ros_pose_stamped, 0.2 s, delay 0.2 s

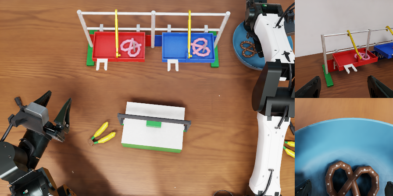R 539 -378 34, 13 -57 -81, -99 -17 -4, 76. L 256 255 239, 93 -36 -3, -36 -93 0, 51. Camera 28 32 901, 33 1 -94, 1 -100 -1
right_pose: {position: {x: 0.5389, y: -0.3776, z: 0.0343}, orientation: {x: 0.723, y: -0.618, z: 0.246, w: 0.185}}
right_gripper: {position: 0.0763}
left_pose: {position: {x: 0.2565, y: 0.2554, z: 0.2392}, orientation: {x: 0.707, y: -0.129, z: 0.684, w: 0.128}}
left_gripper: {position: 0.0511}

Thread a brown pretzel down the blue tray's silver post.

right_pose: {position: {x: 0.5340, y: -0.3827, z: 0.0187}, orientation: {x: 0.734, y: -0.609, z: 0.231, w: 0.193}}
right_gripper: {position: 0.0764}
left_gripper: {position: 0.0514}
